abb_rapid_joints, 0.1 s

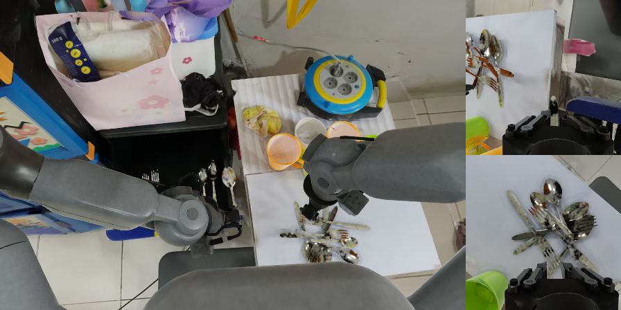R joints 79 59 -137 129 -52 39 -12, 278 -226 77, -6 -6 -100, -71 71 0, 24. L joints 138 65 -80 -129 6 21 31, 276 -43 53, 11 -41 -90, -12 90 -43, 13. Camera 102 -17 976, 36 -2 -93, -6 -100 0
T_ROB_R: MoveAbsJ [79.3,58.8,-136.8,128.6,-51.8,39.4,-11.7], vmax, fine, tool0;
T_ROB_R: g_MoveTo 24.1;
T_ROB_L: MoveAbsJ [138.5,64.7,-79.7,-128.8,5.9,21.4,31.0], vmax, fine, tool0;
T_ROB_L: g_MoveTo 13.0;

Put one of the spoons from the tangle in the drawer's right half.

T_ROB_R: MoveAbsJ [80.6,59.2,-139.7,129.2,-57.5,38.2,-7.4], vmax, fine, tool0;
T_ROB_R: g_MoveTo 24.3;
T_ROB_L: MoveAbsJ [138.3,64.0,-79.0,-128.1,6.5,20.2,30.8], vmax, fine, tool0;
T_ROB_L: g_MoveTo 0.0;
